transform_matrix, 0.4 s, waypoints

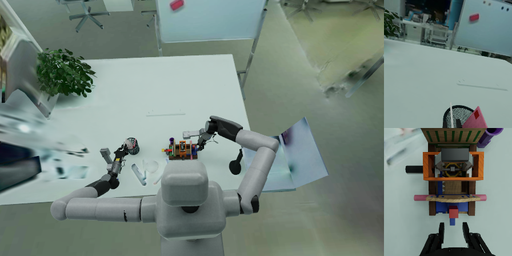R 442 -79 87, 0 26 -96, 100 -3 -1, 31. L 462 402 116, 96 -15 -25, -9 -97 23, 15. Camera -170 4 1345, 51 -3 -86, -6 -100 0
right matrix: 0.033 0.999 0.002 0.442 0.964 -0.032 0.263 -0.079 0.262 -0.007 -0.965 0.087; gripper: 0.031
left matrix: 0.276 -0.087 0.957 0.462 0.199 -0.969 -0.146 0.402 0.940 0.231 -0.250 0.116; gripper: 0.015

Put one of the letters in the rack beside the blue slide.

right gripper: 0.032
left matrix: 0.269 -0.089 0.959 0.463 0.202 -0.968 -0.147 0.401 0.942 0.233 -0.243 0.118; gripper: 0.000
